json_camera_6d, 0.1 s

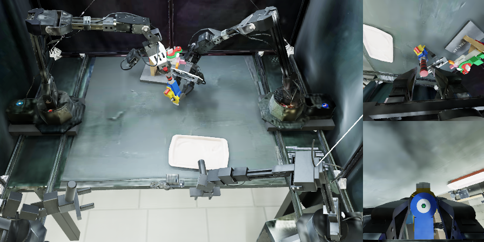R -18 -112 1336, -39 92 4, 76 34 -56, 39. L -59 -197 1226, 27 60 76, -29 -70 65, 39. Camera 1017, 0 -65 -76
{"right": {"position": [-0.018, -0.112, 1.336], "rotation": [0.524, 0.188, 0.831, 0.757, 0.344, -0.556], "gripper": 0.039}, "left": {"position": [-0.059, -0.197, 1.226], "rotation": [-0.918, 0.395, 0.014, -0.291, -0.698, 0.654], "gripper": 0.039}}

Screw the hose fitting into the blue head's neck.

{"right": {"position": [-0.018, -0.112, 1.336], "rotation": [0.523, 0.186, 0.832, 0.758, 0.344, -0.554], "gripper": 0.000}, "left": {"position": [-0.059, -0.197, 1.225], "rotation": [-0.720, 0.647, -0.252, -0.637, -0.471, 0.611], "gripper": 0.040}}
